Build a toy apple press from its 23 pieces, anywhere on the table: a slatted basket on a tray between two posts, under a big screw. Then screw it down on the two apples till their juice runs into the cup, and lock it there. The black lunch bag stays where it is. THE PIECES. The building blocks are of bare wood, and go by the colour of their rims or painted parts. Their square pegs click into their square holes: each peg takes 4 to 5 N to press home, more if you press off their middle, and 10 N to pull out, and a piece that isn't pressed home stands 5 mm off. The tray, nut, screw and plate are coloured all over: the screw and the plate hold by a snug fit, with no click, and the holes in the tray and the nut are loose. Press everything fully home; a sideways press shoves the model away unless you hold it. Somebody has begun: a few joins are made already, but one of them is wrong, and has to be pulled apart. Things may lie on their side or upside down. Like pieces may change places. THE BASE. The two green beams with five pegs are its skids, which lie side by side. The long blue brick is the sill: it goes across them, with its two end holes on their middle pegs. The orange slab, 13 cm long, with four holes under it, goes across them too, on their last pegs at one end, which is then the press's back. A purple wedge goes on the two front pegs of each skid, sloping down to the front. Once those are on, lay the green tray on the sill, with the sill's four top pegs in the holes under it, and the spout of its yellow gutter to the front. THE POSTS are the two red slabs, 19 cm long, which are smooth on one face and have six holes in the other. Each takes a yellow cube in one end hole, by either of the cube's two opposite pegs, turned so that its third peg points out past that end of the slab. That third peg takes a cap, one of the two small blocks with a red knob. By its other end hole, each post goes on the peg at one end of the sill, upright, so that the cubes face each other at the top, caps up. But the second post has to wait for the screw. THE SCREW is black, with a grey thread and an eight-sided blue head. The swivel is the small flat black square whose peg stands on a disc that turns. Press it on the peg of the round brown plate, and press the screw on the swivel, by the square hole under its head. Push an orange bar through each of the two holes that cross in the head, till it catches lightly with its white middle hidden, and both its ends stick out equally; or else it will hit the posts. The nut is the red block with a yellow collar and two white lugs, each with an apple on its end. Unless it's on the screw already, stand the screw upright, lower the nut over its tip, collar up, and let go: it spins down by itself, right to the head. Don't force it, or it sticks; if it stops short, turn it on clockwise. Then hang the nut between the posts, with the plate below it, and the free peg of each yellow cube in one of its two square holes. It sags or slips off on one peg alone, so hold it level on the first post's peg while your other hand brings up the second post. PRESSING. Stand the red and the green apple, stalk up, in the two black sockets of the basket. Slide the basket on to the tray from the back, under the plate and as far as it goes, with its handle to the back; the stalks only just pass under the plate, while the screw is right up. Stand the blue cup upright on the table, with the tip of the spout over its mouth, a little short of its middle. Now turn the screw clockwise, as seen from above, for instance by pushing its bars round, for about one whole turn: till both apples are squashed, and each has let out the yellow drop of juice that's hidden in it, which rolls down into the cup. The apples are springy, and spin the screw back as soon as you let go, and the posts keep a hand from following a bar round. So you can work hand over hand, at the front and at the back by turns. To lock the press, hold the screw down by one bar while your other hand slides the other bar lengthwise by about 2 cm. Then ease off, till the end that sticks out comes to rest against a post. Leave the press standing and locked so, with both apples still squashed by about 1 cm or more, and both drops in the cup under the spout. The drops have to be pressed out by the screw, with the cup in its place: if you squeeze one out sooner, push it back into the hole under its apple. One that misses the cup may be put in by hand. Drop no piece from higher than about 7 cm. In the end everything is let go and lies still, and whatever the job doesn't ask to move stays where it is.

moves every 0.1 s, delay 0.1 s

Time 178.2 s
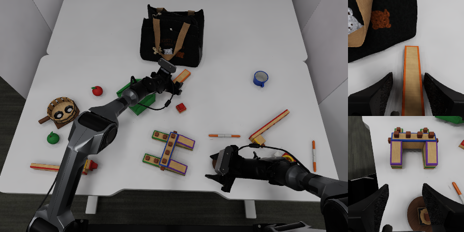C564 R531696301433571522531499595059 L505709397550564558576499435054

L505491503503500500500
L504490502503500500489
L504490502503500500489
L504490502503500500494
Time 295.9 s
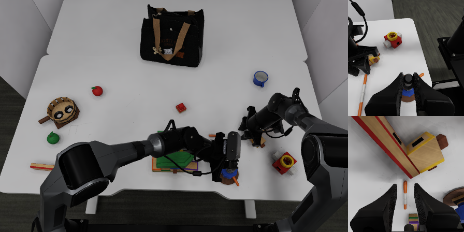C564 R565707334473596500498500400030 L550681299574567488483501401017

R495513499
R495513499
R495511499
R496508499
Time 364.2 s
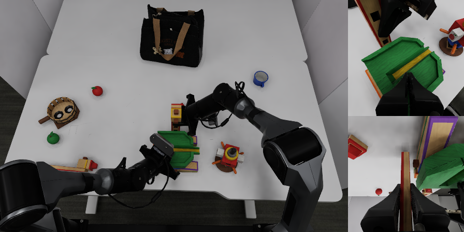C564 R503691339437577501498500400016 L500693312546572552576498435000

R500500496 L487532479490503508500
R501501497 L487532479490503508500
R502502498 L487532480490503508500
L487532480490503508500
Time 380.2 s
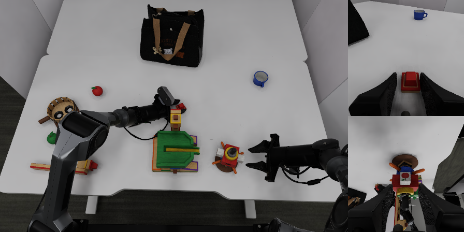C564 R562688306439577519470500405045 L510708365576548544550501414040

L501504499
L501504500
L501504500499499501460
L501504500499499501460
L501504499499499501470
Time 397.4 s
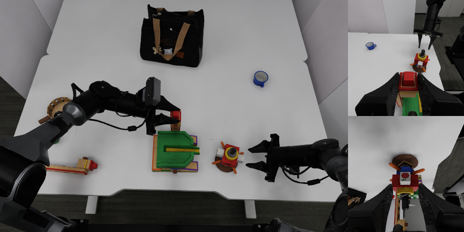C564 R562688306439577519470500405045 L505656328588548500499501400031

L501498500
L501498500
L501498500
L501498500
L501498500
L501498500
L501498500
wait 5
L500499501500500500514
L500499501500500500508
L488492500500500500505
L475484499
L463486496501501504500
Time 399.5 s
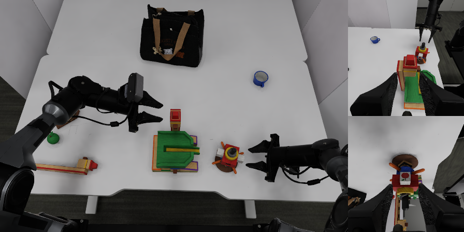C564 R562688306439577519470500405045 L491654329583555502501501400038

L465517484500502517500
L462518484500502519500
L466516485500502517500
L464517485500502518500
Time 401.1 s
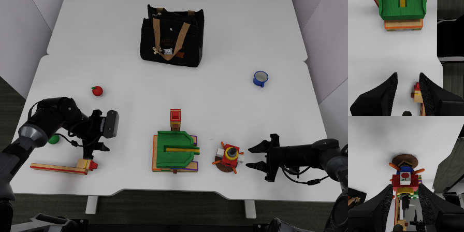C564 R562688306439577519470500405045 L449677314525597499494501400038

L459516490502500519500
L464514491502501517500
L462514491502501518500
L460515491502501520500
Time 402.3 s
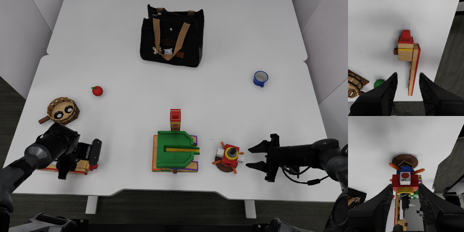C564 R562688306439577519470500405045 L416693305471596502492500400038

L480507497501502510500
L482506497501502510500
L481506496500502510500
L483505497500502509500
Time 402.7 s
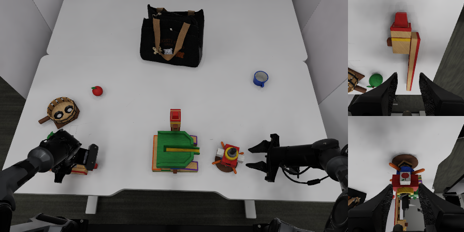C564 R562688306439577519470500405045 L411696304461592504492501400038

L486504498500502507500
L487504498500502507500
L487503498500502506500
L487503498500502506500
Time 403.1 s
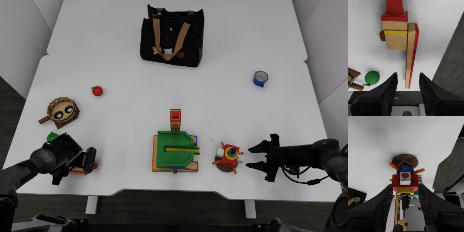C564 R562688306439577519470500405045 L407698303456590504491501400038

L488503498500502506500
L490502499500501505500
L493500499500501504500
L494499500500501503500
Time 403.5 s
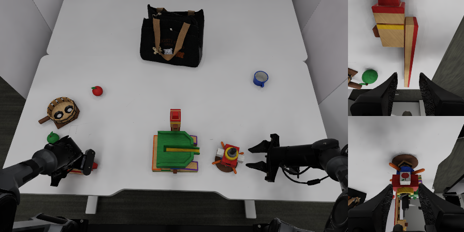C564 R562688306439577519470500405045 L405699302452588505491501400038

L495499500
L495500500499502502500
L495500499499502502500
L495499499499502502500
L495499499499502502500
L495499500499502502500
L495499500499502502500
L496499500499502502500
L496499500499502502500
L495499500499502502500
L495499500
L495499500499502502500
L496499500499502502500
L496499500499502502500
L496499500499502502500
L495499500
L495499500
L496499499
L496499500
L496499500
L496499499
L496499500
R494508502 L492506500
R488515504 L487513500
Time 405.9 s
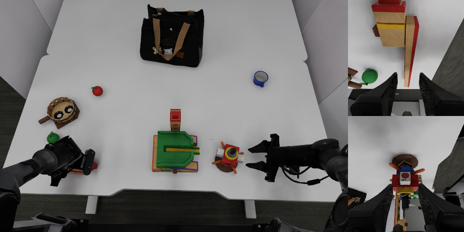C564 R562688306439577519470500405045 L405699303452588505491501400038

R490514504 L488512500
R491514505 L489512501
R492514505 L489511501
R492514505 L489511501
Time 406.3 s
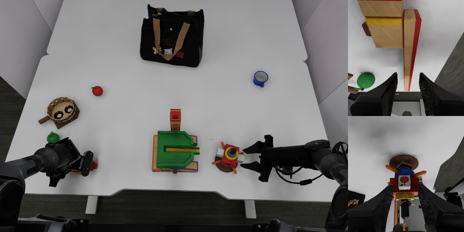C564 R558692306438577519470499405045 L402703303452587505490500400038

R494511504 L491508501
R497507503 L492507500
R499504502 L492507500
R500502501 L492508499
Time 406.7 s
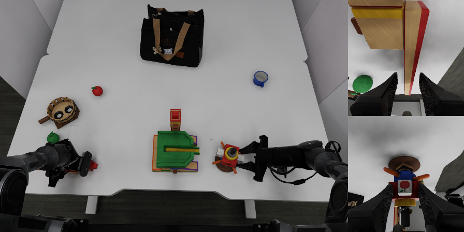C564 R556695307439577519470499405045 L400706303452587505490500400038

L492508500
L493507500
L493506500
R500502501501500499489 L495504499
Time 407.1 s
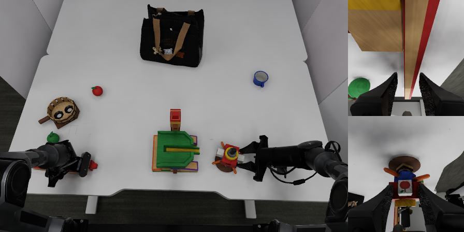C564 R556695307439577519470499405045 L398709304451587505490500400038

R501501501501500500489 L496502498
R500501501500500500495 L497500498
L497500498
L497500499
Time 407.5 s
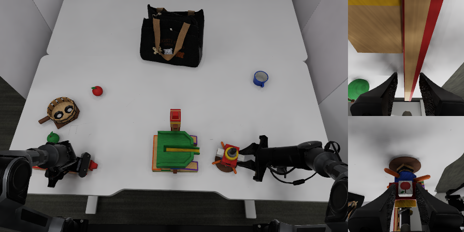C564 R556696308439577519470500405035 L398710304451587505490500401038

L497500499
R500500500500500500466 L497500499500501501490
R501500500500500500466 L497499499500501501490
R501500501500500500479 L497500498500501501495
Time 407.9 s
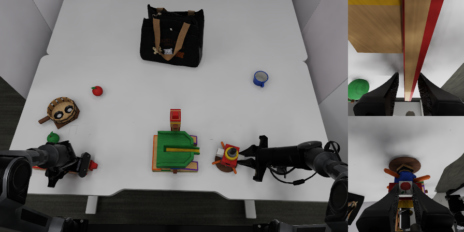C564 R556696307439577519470500405022 L398710304451587505490501401033

R500500501500500500479 L497500498
R500500500500500500479 L497499499
L497499499
L497499499499501501471
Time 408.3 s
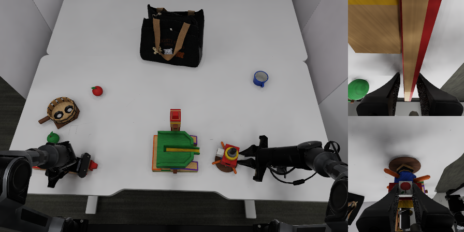C564 R556696307439577519470500405022 L397710303451587506490501401029

L498499499499501501471
L498499499499501501485
L497499499500500501485
L497499499500500501485
L497499499
L498499499
L498499499
L498499499
L497499499
L497499499
L498499499
L498499499
L498499499
L498499499
L498499499
L498499499
L498499499
L498499499
L498499499
L498499499
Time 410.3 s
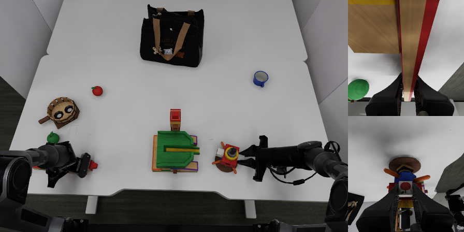C564 R556696307439577519470500405022 L397710303451587506489500401015

hold
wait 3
R498485499500499500490 L502486501501500500490
R497471497 L505472502502500499490
R488464488498495501490 L515474506506499495490
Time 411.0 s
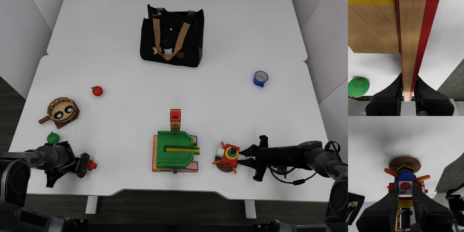C564 R557694307440577519469500405022 L397708303451587506489501401015

R479463479496491503490 L525483511510498492490
R476467475494490504490 L530491516513498490490
R474469473494490504490 L535493518516499488490
R473470473494489504490 L540494519518498485490
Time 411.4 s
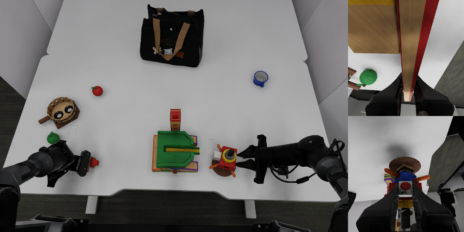C564 R551685302437577511476494403022 L402702304456589512490509401015

R477475478495491503490 L537496515515498486490
R475477494498492500490 L539495514514498485490
R471477508501493498490 L544493513515498483490
R476480513502495498490 L538494512513498484490
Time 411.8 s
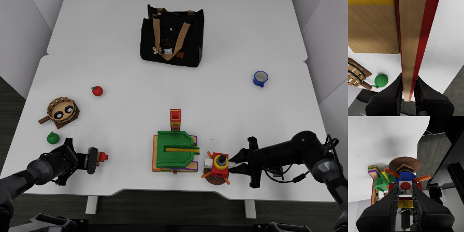C564 R543678297435576500487489402022 L412700307467591525494524403015

R473482515503496499490 L536494510512498484490
R470484517504497499490 L536493508511498484490
R465482519505496498490 L539492508512498483490
R474485516504498499490 L531493508509499486490
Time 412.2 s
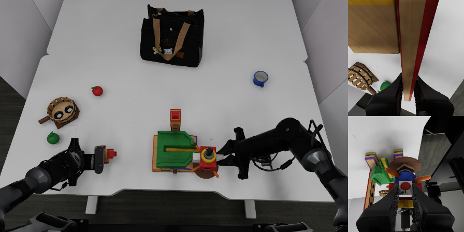C564 R533673301437578498493491401022 L422699308479592534499535406015

R473484513504499500490 L531491507509499486490
R468483511505499501490 L534490505509499484490
R462480512506498501490 L539488505510498482490
R472484510504499501490 L531491505507499485490
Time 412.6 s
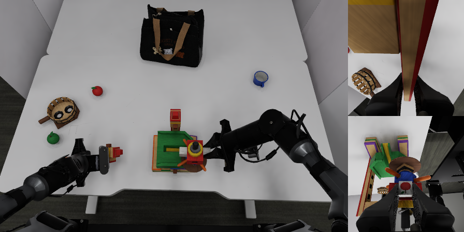C564 R523669305438579498497494400022 L429697309489591541505541409015

R473484509504500502490 L535488503508499482490
R470483508504500503490 L543485501509499478490
R475485506504500502490 L537486502507499481490
R483489512504500502490 L540483500507499479490
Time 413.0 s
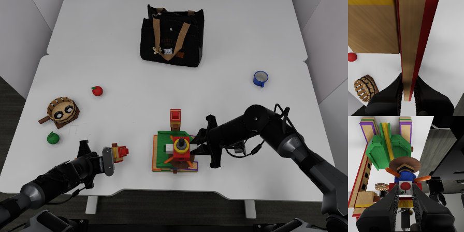C564 R514666306438578497499496400022 L438695308503589546512546412015

R491493517503500502490 L544481497507499476490
R495494516503501502490 L537483498506499480490
R497493511503501502490 L538481496505499478490
R498492507503501502490 L541478494505500475490
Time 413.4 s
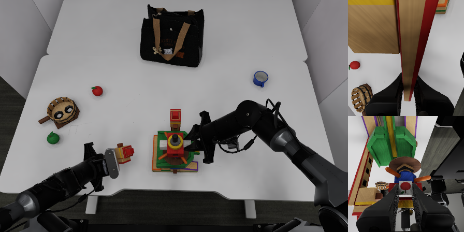C564 R511666309437578497499496400022 L447691306517585551522547414015

R498492507503501502490 L546474490504501471490
R498492507503501502490 L548471487503501469490
R499491506503501502490 L546469484501501468490
R499491506503501502490 L544467483500501468490
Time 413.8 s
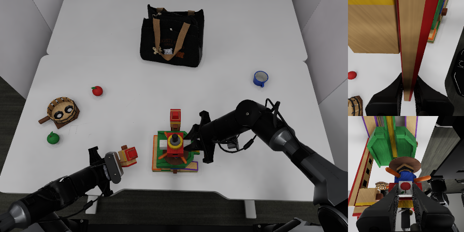C564 R510666310438578497499496400022 L458686302538577552532542415015

R499491506504501502490 L543468481499503469490
R499491506503501502490 L543468480498504470490
R499491506503501502490 L546478480498510475490
R499491506503501502490 L548486481499515480490
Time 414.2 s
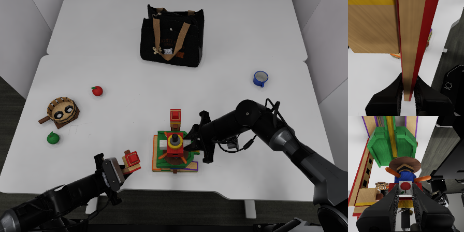C564 R510666310438578497499496400022 L469680295559565548539530413015

R499491506503501502490 L541489486500514485490
R499491506503501502490 L541497486498516488490
R499492504503500502490 L543503486496518490490
R499494503 L538502488496516491490
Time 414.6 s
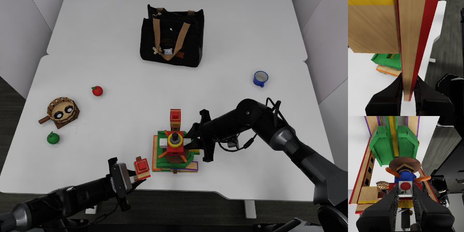C564 R510666311437578498499497400022 L480681289572559536528523407015

R499496501 L536499490495514489490
R499496501 L535495493494512488490
R499496501 L534494494493512488490
R499496501 L529492496495509490490
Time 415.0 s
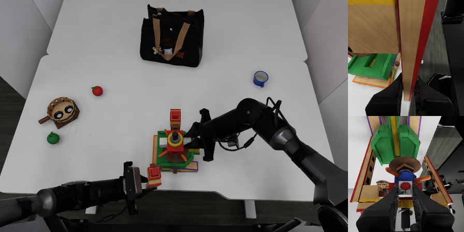C564 R510665311437578499500498400022 L488686285578559520514514402015

R499496501 L525491496495508490490
R499496501 L522491498495506491490
R499497500 L521491498495506491490
R500497500 L520491499496506491490
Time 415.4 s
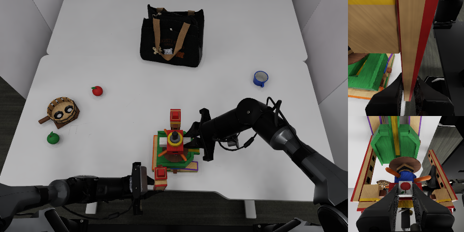C564 R510665311437577499500498400022 L493688283582557510507507401015

L520491499496505491490
L519491499496505491490
L519491499496504492490
L516490500497504492490
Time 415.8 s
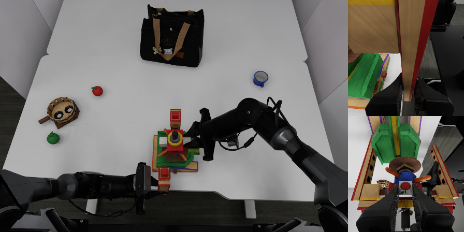C564 R510665311436577499499498400022 L496689282584555503502502400015

L513489501498502493490
L512488502499501493490
L511488503500501494490
L511488503500501494490
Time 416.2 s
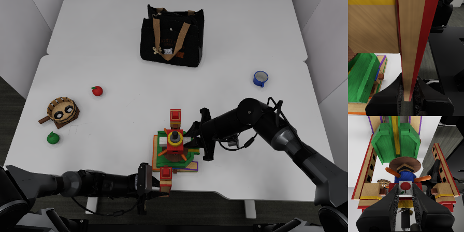C564 R510664311436577500499499400022 L497689281584554500500500400015

L510488503500500494490
L510489502500500494490
L510489502500500494490
L510489503500500494490
L510489503499500494490
L510489502499500494490
L510489503500500494490
L510489503500500494490
L510488503500500494490
L510488503500500494490
L510489503500500494490
L510488503500500494490
L510488503500500494490
L510489503500500494490
L510488503500500494490
L510488503500500494490
L510488503500500494490
L510489503500500494490
L510489503500500494490
L510488503500500494490
L510488503500500494490
R500503501 L510488503500500494490
R500505503500501500490 L510488503500500494490
R500504504 L510488503500500494490
R500504504 L508490502500500495490
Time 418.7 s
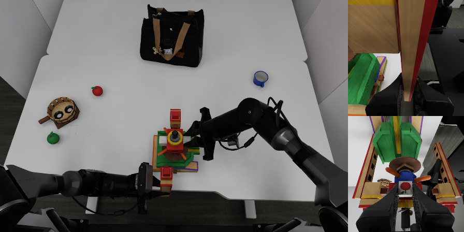C564 R510664311436577500499500400022 L497689281585553500500500400015

R500505502 L507492502500500496490
R499504501 L507492502500500496490
R499504501 L507492502500500496490
R499504501 L507492502500500496490
R499504501 L507492502500500496490
R499505501 L506494502500500497490
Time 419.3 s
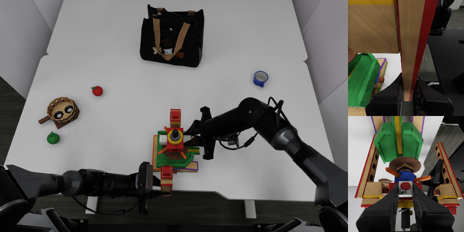C564 R510664312436577501498500400022 L498687282586551500500501400015

R500504500 L504496501
R500502500 L502498500
hold
hold
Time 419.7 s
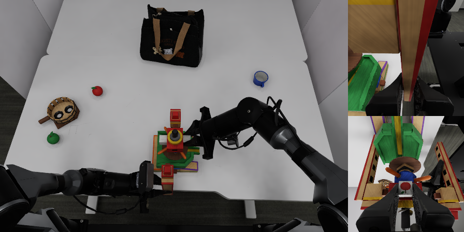C564 R510665312436577501498499400022 L499686282587550500500501400015

R500502502
R500503503501500500490
R500502504
R500502504
R500501503
R500500502499500500490
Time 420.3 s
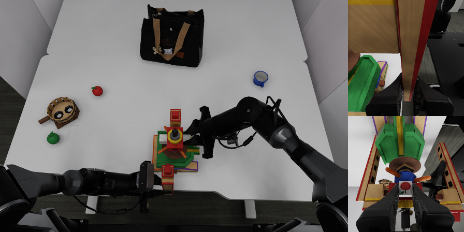C564 R510665313436577501499500400022 L499686282587550500500500400015

R499500502
R498502502
R501502500
R503502500
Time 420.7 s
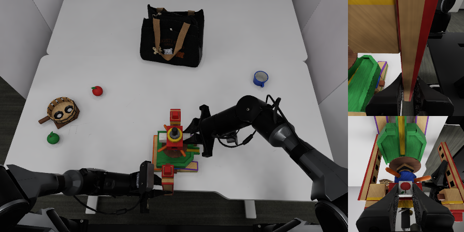C564 R510665314436577501498500400022 L499686282587550500500500400015

R501501500
R500500499
R499501500
R498502501
R500502501
R502502500
R501501500
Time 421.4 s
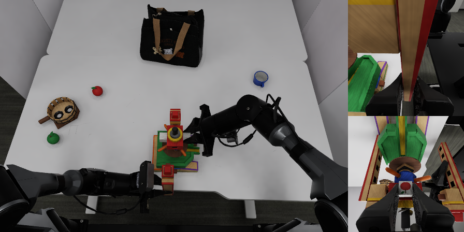C564 R510665315436577501498500400022 L499686282587550500500500400015

R499499500
R500500502
R500501503
R500501504
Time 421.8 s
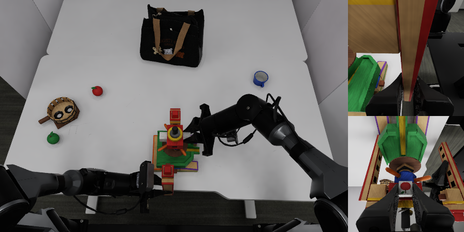C564 R510665315436577501498500400022 L499686282587550500500500400015

R501501503
R501501502
R501502501
R501502501
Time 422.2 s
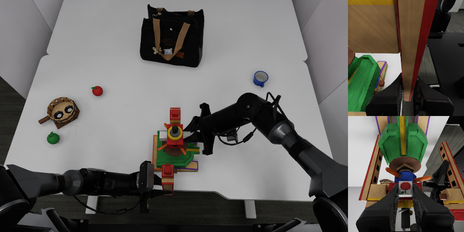C564 R510665316436577501499500400022 L499686282587550500500500400015

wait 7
R500500495
R500499490501500499490
R500498492
R501498495
R499499498
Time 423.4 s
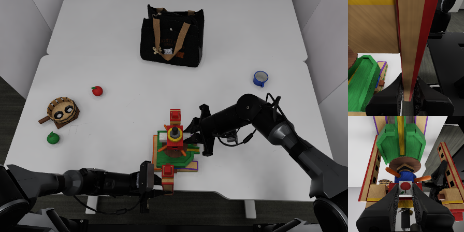C564 R510665315436577500499499400022 L499686282587550500500500400015

R498502499
R500501499
R503501499501500500490
R501499499
R500498499
R499500499
R498502500
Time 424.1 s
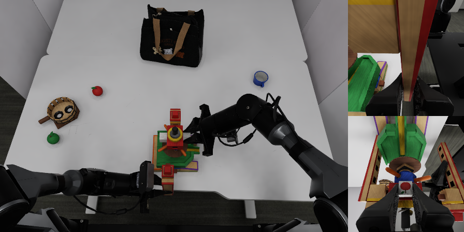C564 R510665315436577500499500400022 L499686282587550500500500400015

R500501500
R503501500
R501499500
R499497500
R499499501
R500500503
R500500502
R500500502
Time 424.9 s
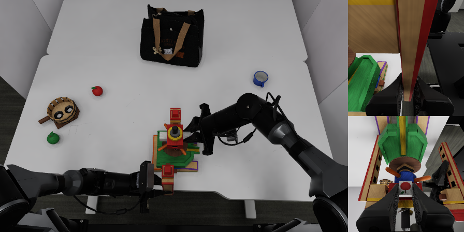C564 R510665315436577501499500400022 L499686282587550500500500400015

hold
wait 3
R501499495
R500498489
R501497491
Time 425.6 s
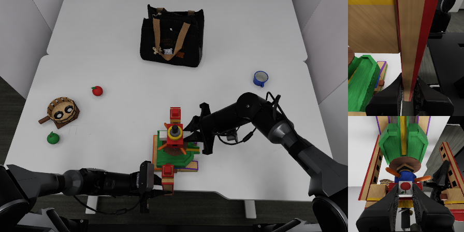C564 R510665316436577501499500400022 L499686282587550500500500400015

R501496495
R499499499
R497501500
R500500499
R503500499
R502498499
R500496499
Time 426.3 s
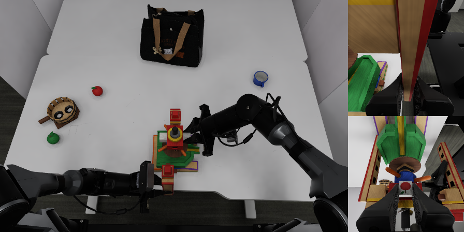C564 R510665315436577500499499400022 L499686282587550500500500400015

R498499500
R497501501
R500500501
R503500500
R502498500
R500496500
R500498501
R500500502
